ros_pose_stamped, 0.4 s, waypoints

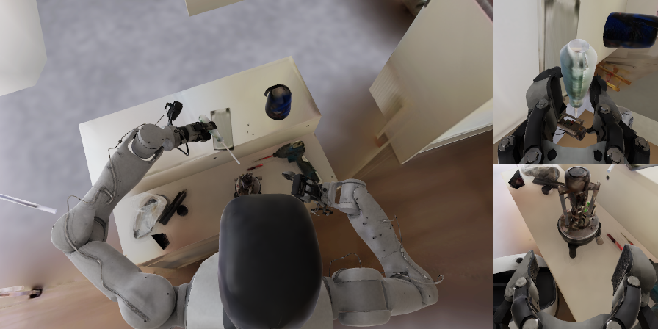R 340 -104 164, 25 91 -34, 97 -26 0, 94. L 553 132 220, 42 -71 -57, 15 -56 82, 31. Camera 70 16 1243, 32 -1 -95, -4 -100 -1
right_pose: {position: {x: 0.3397, y: -0.1039, z: 0.1644}, orientation: {x: -0.649, y: -0.497, z: -0.458, w: 0.350}}
right_gripper: {position: 0.0936}
left_pose: {position: {x: 0.5535, y: 0.1325, z: 0.2198}, orientation: {x: 0.869, y: 0.168, z: 0.157, w: 0.439}}
left_gripper: {position: 0.0306}

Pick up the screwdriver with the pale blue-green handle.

right_pose: {position: {x: 0.3396, y: -0.1046, z: 0.1640}, orientation: {x: -0.652, y: -0.492, z: -0.460, w: 0.348}}
right_gripper: {position: 0.0927}
left_pose: {position: {x: 0.5622, y: 0.1020, z: 0.2348}, orientation: {x: 0.879, y: 0.064, z: 0.167, w: 0.442}}
left_gripper: {position: 0.0000}
